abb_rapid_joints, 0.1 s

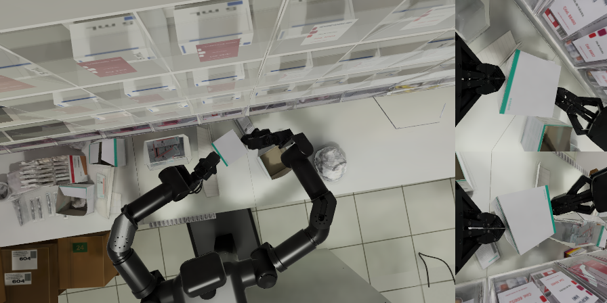R joints 61 -115 -53 -84 -47 0 61, 531 -300 144, 19 55 -81, 98 -6 19, 0. L joints 66 169 72 -89 127 43 22, 478 -145 137, 30 -43 -85, -83 -55 -1, 0. Camera 439 -189 1439, 4 -1 -100, -25 -97 0
T_ROB_R: MoveAbsJ [60.7,-114.7,-53.1,-83.7,-47.2,-0.4,60.8], vmax, fine, tool0;
T_ROB_R: g_MoveTo 0.0;
T_ROB_L: MoveAbsJ [65.6,168.7,72.2,-88.6,127.2,42.5,21.7], vmax, fine, tool0;
T_ROB_L: g_MoveTo 0.0;

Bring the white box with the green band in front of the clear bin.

T_ROB_R: MoveAbsJ [56.9,-110.2,-52.7,-93.7,-47.7,8.2,59.4], vmax, fine, tool0;
T_ROB_L: MoveAbsJ [65.3,166.3,73.2,-93.0,126.7,41.4,22.0], vmax, fine, tool0;
